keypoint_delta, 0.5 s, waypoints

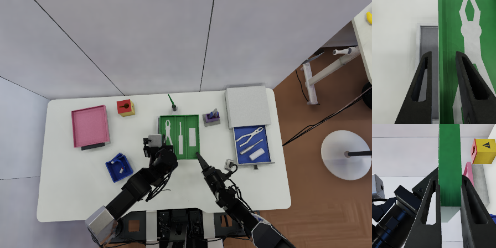R 41 770 33, -52 1 86, 0 100 -1, 18. L -109 761 104, -2 59 81, 100 0 3, 23. Camera 960, -1 98 20, 100 1 0

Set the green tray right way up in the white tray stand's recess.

R500500500499472500499527500 L498501500478500500523500502
